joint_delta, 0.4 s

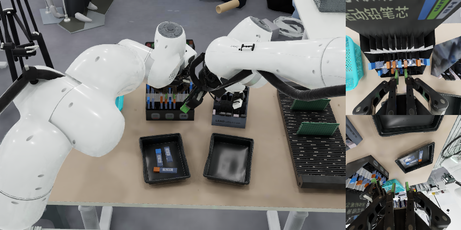R joints 32 8 4 -113 36 138 118, 507 36 175, 5 52 -85, -97 23 8, 29. L joints -60 26 35 -102 -6 141 -27, 646 92 100, 34 1 -94, 2 -100 0, 17. Camera -405 53 968, 74 2 -68, 3 -100 0

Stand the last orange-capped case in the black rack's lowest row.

R520502501493444503546501 L509434492479465484541501
